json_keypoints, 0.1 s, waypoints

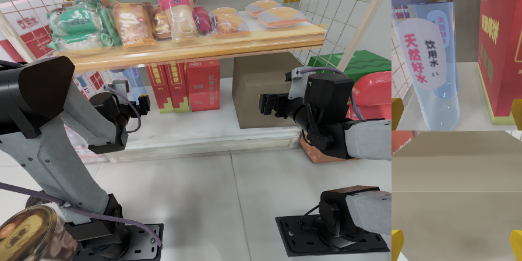R 335 -233 171, 97 -2 -26, -3 -100 -1, 94. L 444 287 153, 100 0 -6, 0 -100 -6, 94. Camera -94 20 481, 71 5 -70, -3 -100 -9
{"right": {"points": [219.4, -230.4, 202.4, 336.7, -176.1, 172.1, 333.7, -290.0, 170.4]}, "left": {"points": [324.2, 286.4, 160.1, 444.0, 230.1, 149.6, 444.0, 343.6, 155.9]}}

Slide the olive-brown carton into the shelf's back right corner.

{"right": {"points": [219.4, -232.3, 191.8, 337.0, -178.2, 162.0, 333.9, -291.8, 160.3]}, "left": {"points": [325.4, 288.6, 163.5, 446.9, 235.5, 155.8, 443.6, 349.3, 160.6]}}
